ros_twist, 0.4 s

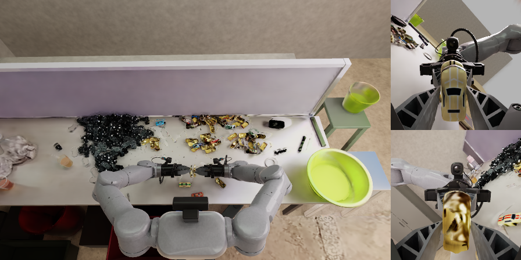R 359 -13 123, 0 100 0, 71 0 -71, 30. L 360 23 125, 0 -100 1, -71 1 70, 29. Camera -112 -24 1333, 52 1 -85, 0 -100 -1

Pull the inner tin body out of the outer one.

right_twist: {linear: {x: 0.001, y: -0.011, z: -0.001}, angular: {x: 0.00, y: 0.00, z: 0.00}}
right_gripper: {position: 0.000}
left_twist: {linear: {x: 0.000, y: 0.009, z: 0.001}, angular: {x: 0.00, y: 0.00, z: 0.00}}
left_gripper: {position: 0.000}
